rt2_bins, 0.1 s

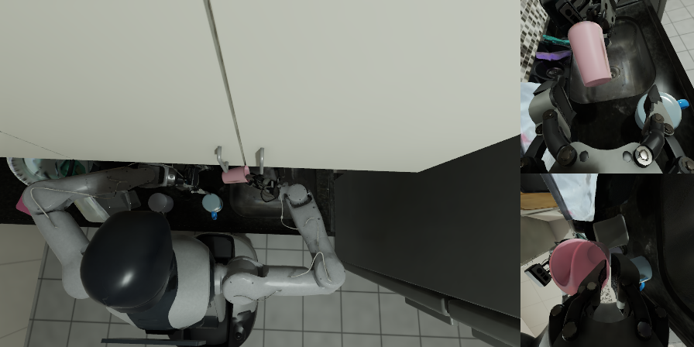R 388 -233 299, 38 87 -31, -22 -24 -95, 5. L 354 -88 358, 0 -93 -38, -98 8 -21, 95. Camera 158 -301 1424, 22 1 -98, 4 -100 0

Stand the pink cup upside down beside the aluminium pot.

0 126 129 131 142 129 130 255 129 126 129 116 131 134 55
